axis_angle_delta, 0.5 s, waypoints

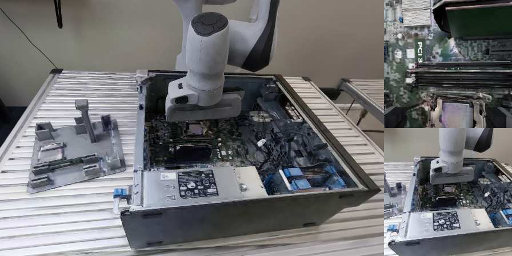R 331 110 79, -10 8 -99, 38 -92 -11, 77. Camera 765 150 477, -71 -11 -69, -26 96 11

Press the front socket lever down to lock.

position: 0.8 -0.7 -2.2; rotation: -0.08 0.17 0.98 0.7; gripper: 7.8
